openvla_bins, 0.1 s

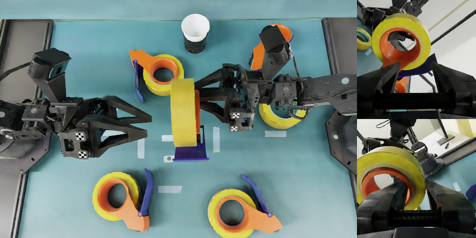R 26 -44 461, -100 1 5, 3 -68 73, 26. L -64 10 409, 100 2 -2, -3 40 -92, 51. Camera 679, -4 -28 -96

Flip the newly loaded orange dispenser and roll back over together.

128 128 131 128 128 128 0 130 128 128 128 128 128 204
